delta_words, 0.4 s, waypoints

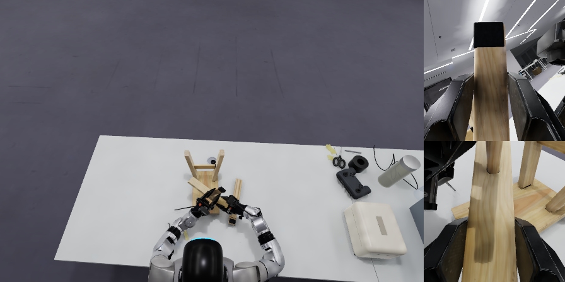R 64 1091 423, -81 35 47, 51 1 86, 34. L 46 1008 430, 67 -54 51, 74 51 -44, 28. Camera 1207, 2 82 57, 100 -3 0

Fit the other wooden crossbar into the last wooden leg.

R right 1 down 2 tipaway 0 close 34 L left 1 down 2 away 1 tipaway 0 close 28
